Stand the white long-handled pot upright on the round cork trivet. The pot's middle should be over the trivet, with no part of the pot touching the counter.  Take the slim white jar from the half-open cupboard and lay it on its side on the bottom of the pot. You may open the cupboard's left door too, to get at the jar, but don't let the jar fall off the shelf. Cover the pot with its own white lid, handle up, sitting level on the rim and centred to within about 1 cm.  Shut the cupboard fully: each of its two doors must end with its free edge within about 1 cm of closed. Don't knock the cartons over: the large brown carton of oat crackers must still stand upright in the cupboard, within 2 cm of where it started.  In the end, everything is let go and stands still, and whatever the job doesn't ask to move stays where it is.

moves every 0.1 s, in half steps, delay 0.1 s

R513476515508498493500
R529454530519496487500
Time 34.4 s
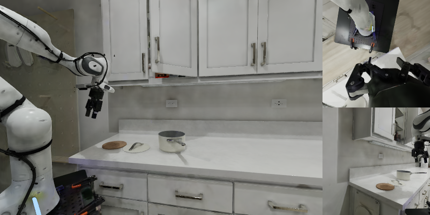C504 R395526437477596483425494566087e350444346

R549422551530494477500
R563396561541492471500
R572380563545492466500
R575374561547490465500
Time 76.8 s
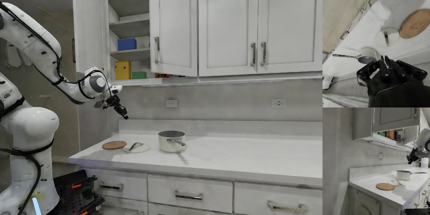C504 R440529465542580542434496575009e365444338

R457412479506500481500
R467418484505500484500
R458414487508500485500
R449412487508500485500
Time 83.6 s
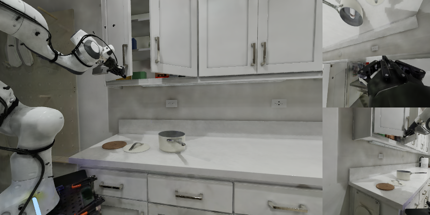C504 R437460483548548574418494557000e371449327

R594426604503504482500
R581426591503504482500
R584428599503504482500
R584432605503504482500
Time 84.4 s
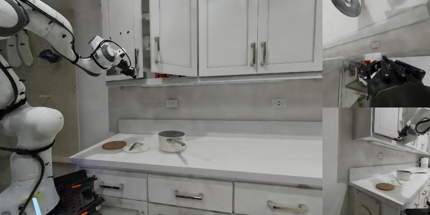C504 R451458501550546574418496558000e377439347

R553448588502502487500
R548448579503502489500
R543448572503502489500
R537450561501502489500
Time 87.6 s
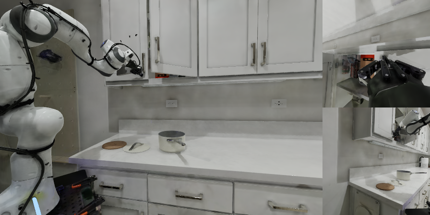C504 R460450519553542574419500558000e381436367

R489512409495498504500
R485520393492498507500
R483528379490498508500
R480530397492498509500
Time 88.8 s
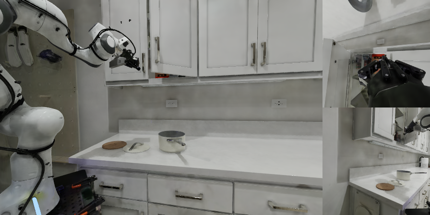C504 R461446485553544572418502558000e376443337

R492536412493492511500e503548415
R495538409493490511500e504552417
R501538403493490511500
R499538420494492508500
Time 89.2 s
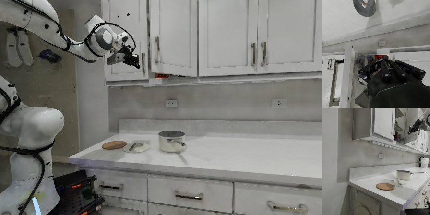C504 R462446473551546572418502557000e375448328

R502538419494492508500
R506540416495492510500
R514540409493490511500
R509538427495490510500
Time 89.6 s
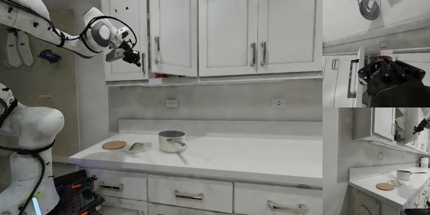C504 R465446461550548572417503556000e375454320

R512538429495490510500
R518538433495488510500
R526540428495486510500
R520536445497488509500
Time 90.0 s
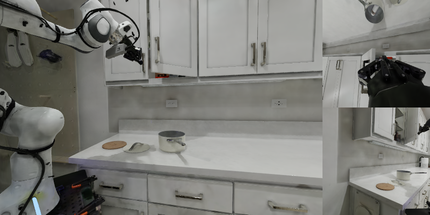C504 R471446449549549572417503555000e375459314

R533532455499486509500
R545532464499486509500
R563532466499486509500
R550532479499486509500
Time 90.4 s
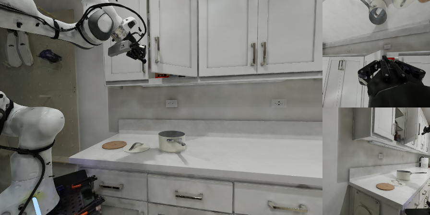C504 R478447440548549573416503554000e377463310

R556530485499486509500
R562530490499486509500
R575530490499484509500
R562532496498486507500
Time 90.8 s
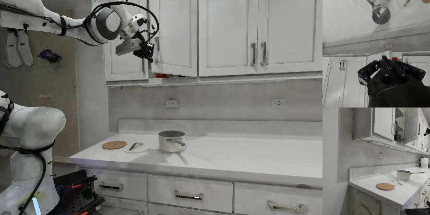C504 R488447435546548575414503551000e383464309

R564532521498484507500e575498515
R567532543498482507500
R571532554496482508500
R552530580496484508500
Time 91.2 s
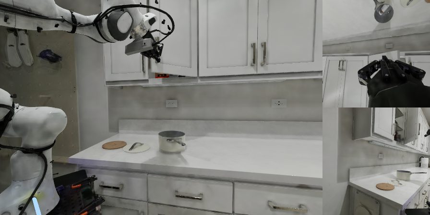C504 R497448434542547578412502547000e391465310

R530528602496486506500
R510528611496488506500
R489528611497492503500
R474528606497498505500
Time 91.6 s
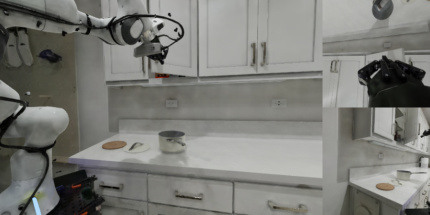C504 R501448445537547581409501541000e400463315

R462530601
R470532573498504507500
R460530581500504506500
R457530586501504508500
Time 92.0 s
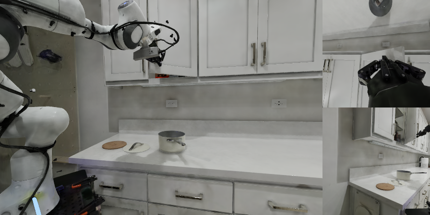C504 R497447457537546580409503541000e401458321

R452532596503504508500
R462534576501504508500
R465532584501504508500
R466532587501504508500
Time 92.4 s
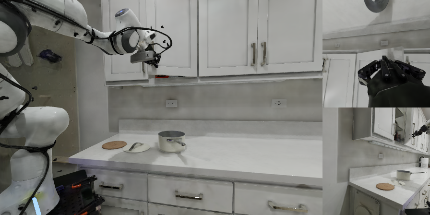C504 R491447467539545580409503542000e399453326

R465532598503504508500
R472532579501504508500
R474532587501504508500e496466565
R475528590503504508500
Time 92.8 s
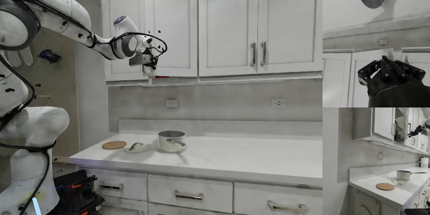C504 R487448478540544580410503543000e399449333

R479526600502504506500
R481522582502504506500
R484520592500504506500
R490518596502506506500
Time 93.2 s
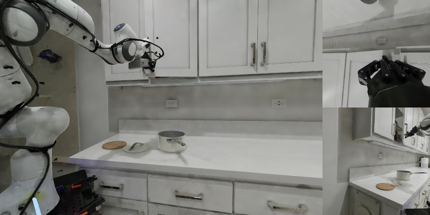C504 R485449488541543581410503544000e398445342

R492516596502506506500
R498518596502506506500
R504518587500506506500
R506518570500506506500
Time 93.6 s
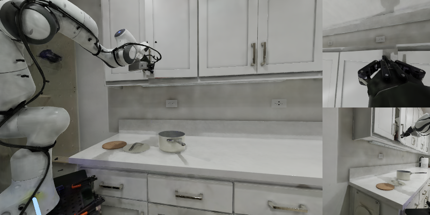C504 R482449500542542581411502545000e397441351

R509516558500506506500
R510514547502506506500
R509514539502504506500
R510516535500504506500
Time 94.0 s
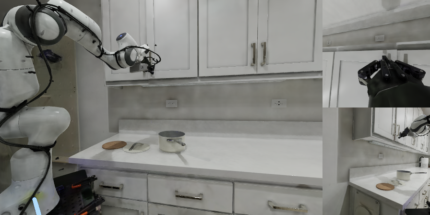C504 R483449508543541580411502546000e397439360

R506516532500504506500
R505516528
R504516526
R504518526
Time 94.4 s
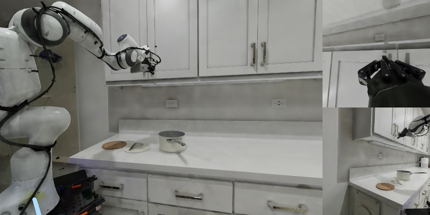C504 R483449511544541580412502547000e396439364

R504518524
R503518520
R503516514
R501516510
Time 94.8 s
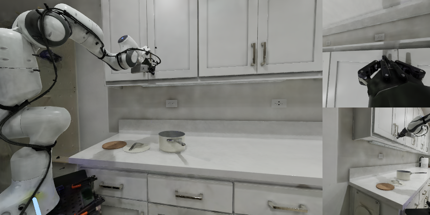C504 R484449513544541580412501548000e396439366

R501516508
R501518508
R501518508
R500516506
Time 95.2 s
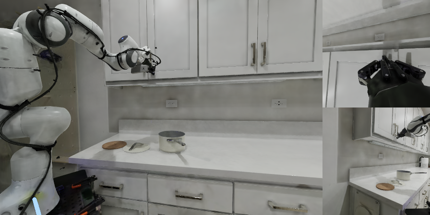C504 R484450514544541580412501548000e396439367

R499510504
R499506503
hold
hold
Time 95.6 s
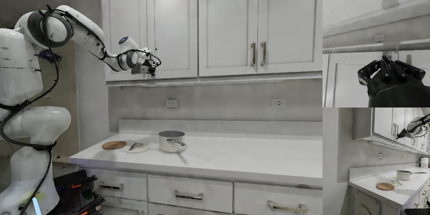C504 R484451515543542580412500548000e397439367

hold
hold
R497516473497502503500
R494532449491502505500
R492536444489500506500
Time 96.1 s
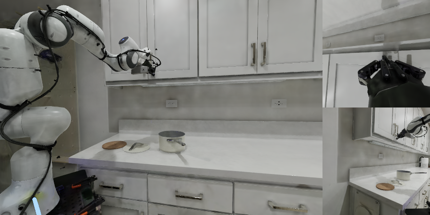C504 R484452514544543579413499549000e397439367

R492550431487500506500
R490558421486498509500
R492568412484498510500
R488556426488496508500
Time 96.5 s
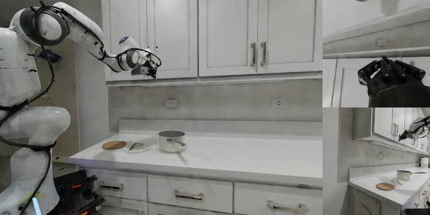C504 R487458507544549575414500551000e396439363

R493556429488496508500
R499562433488496508500
R508572430485496507500
R506560441487494504500
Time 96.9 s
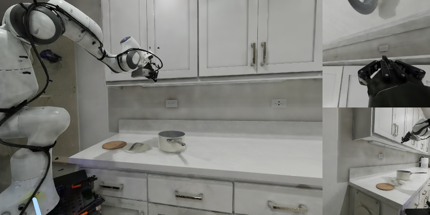C504 R489466498543555572415498552000e397440357

R511564439486494503500
R515566438484494503500
R520574432483494506500
R514560442487492504500
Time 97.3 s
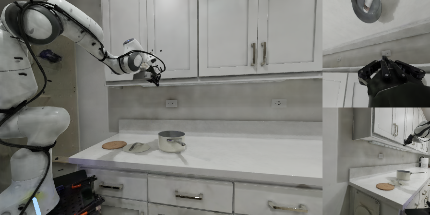C504 R493475491541561568416497554000e398441354

R514560442487492504500
R513564445487492504500
R516574442485492507500
R510560454489492506500
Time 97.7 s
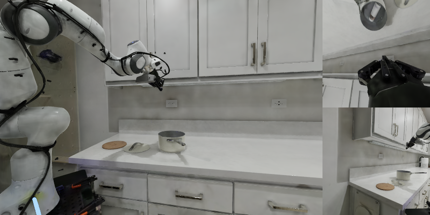C504 R499484483540567563416499555000e400442352

R512564460488490508514
R514568466488490508500
R520576464487490511500e518504504
R514560472488492508493e513504506
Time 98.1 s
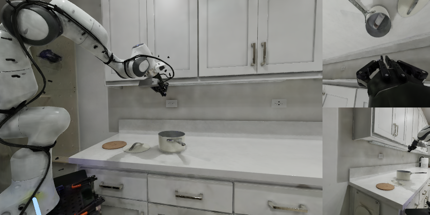C504 R503494477538572558417499555013e402442352

R522564478486494509500
R528570484482494508500
R539578485480496509508
R534560489483496506508
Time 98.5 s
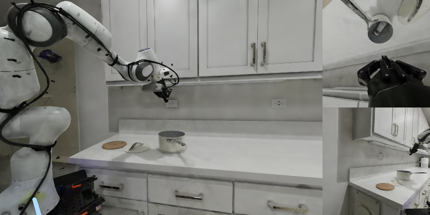C504 R507505473533577555417496555005e404443355

R538558494481496506516
R542562499479496507510
R547572501478496510508
R537556502481496506500
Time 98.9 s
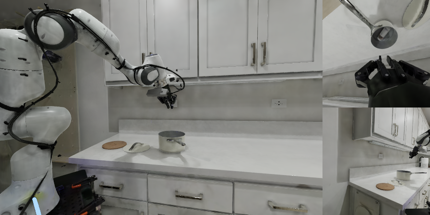C504 R514515472529583548417497556023e409443362

R538558506482496508513
R542564507480496509513
R551576513479498513511
R542568518485498513500
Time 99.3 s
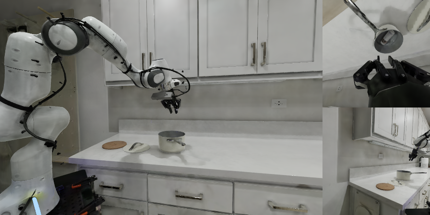C504 R519523472527588539417501556035e415446368

R546576523486498515514
R551584525486500515514
R559590526482500516511
R549576526488500515500
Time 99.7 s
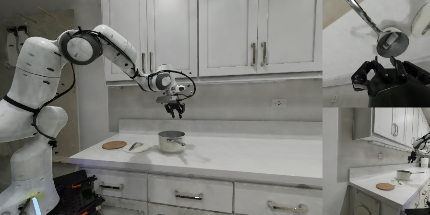C504 R525533473522593531418501557049e425452372

R549580528487500513508
R550586523487502513508
R549582520487502511507
R540590518491502509500
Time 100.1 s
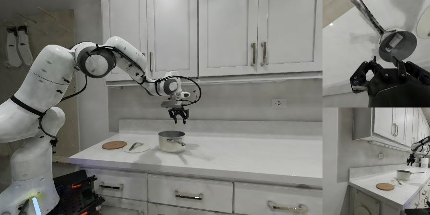C504 R530543476517596524418500557058e434461377

R532596515494500506500
R524600509495500504500
R516600505
R515574506
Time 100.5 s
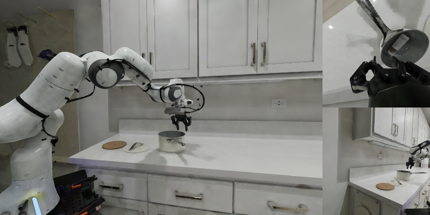C504 R533556477513597520418499557058e441469381

R513564508
R513556508
R513552506
R511544507e520532496
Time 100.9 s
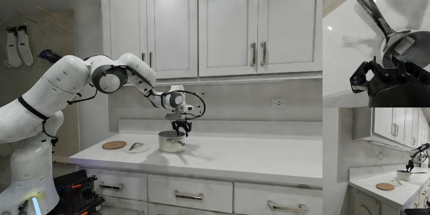C504 R533564477512597520418499557058e443472382

R509540508e520530496
R507538508
R506534511
R506532511
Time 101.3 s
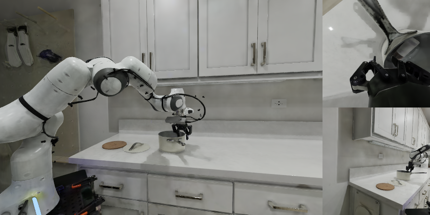C504 R534569477513597519418500557058e445475382

R505530509
R505530509
R507530508
R506526506
